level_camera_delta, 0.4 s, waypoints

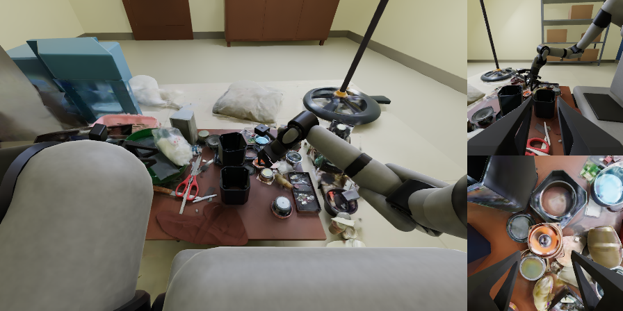R 134 513 483, -29 91 30, 72 0 69, 75. L -213 342 330, 99 -8 12, 12 1 -99, 36. Base. Camera 578, 0 72 70, 100 -1 0

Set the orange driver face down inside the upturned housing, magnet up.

R499500503501500501501 L500500500500500500501 B500500500
